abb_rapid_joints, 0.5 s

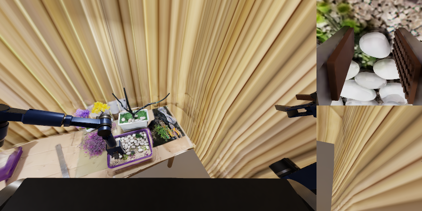R joints -89 88 154 -108 121 -36, 333 -509 555, 80 0 -60, 28 -88 38, 75. L joints 33 56 -90 112 -56 -89, 308 264 47, 0 0 -100, -29 96 0, 30. Torso joints 196. Base. Camera 21 -2 844, 71 0 -70, 0 -100 0
T_ROB_R: MoveAbsJ [-89.2,88.1,153.5,-108.4,121.4,-36.4], vmax, fine, tool0;
T_ROB_R: g_MoveTo 75.4;
T_ROB_L: MoveAbsJ [32.6,55.5,-90.2,112.4,-55.7,-88.7], vmax, fine, tool0;
T_ROB_L: g_MoveTo 29.6;
Set_torso [196.2];
Set_base [0.0,0.0,0.0];

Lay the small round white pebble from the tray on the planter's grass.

T_ROB_L: MoveAbsJ [32.7,55.4,-90.1,112.3,-55.8,-88.7], vmax, fine, tool0;
T_ROB_L: g_MoveTo 17.7;
